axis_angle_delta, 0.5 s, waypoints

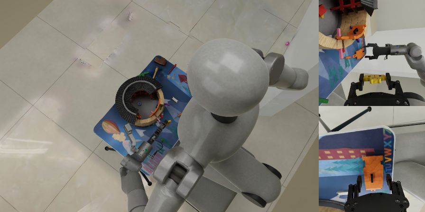R 153 -233 44, 0 15 -99, -100 4 0, 56. L 186 41 168, 5 -96 -29, -6 -29 95, 49. Camera 14 285 1431, 19 -23 -95, -78 -63 0

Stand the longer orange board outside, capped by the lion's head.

right position: 0.0 0.2 -1.4; rotation: -0.34 0.27 -0.90 0.2; gripper: 5.6
left position: 0.0 0.0 0.0; rotation: 0.48 -0.54 0.69 0.4; gripper: 0.8
